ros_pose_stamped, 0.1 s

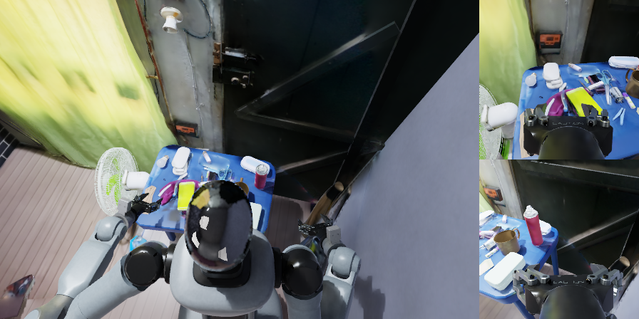R 294 -332 208, 78 20 -60, 24 -97 -1, 101. L 366 358 188, 75 -24 -61, -30 -95 1, 72. Camera -165 -44 1351, 54 2 -84, 4 -100 1
right_pose: {position: {x: 0.2940, y: -0.3324, z: 0.2077}, orientation: {x: -0.888, y: -0.107, z: -0.444, w: 0.056}}
right_gripper: {position: 0.1010}
left_pose: {position: {x: 0.3658, y: 0.3582, z: 0.1876}, orientation: {x: 0.888, y: -0.134, z: 0.435, w: 0.070}}
left_gripper: {position: 0.0725}

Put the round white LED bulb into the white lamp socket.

left_pose: {position: {x: 0.3910, y: 0.3712, z: 0.1768}, orientation: {x: 0.889, y: -0.137, z: 0.431, w: 0.071}}
left_gripper: {position: 0.0723}
